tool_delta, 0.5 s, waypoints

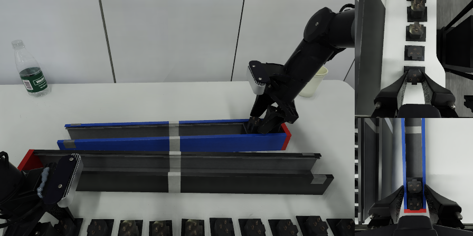R 190 361 419, -34 94 -1, -3 0 100, 49. L -196 407 191, 34 94 -1, 0 -1 -100, 32. Camera 435, 0 65 76, 100 0 0

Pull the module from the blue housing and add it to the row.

R510501492498501498499 L498502509500499500520
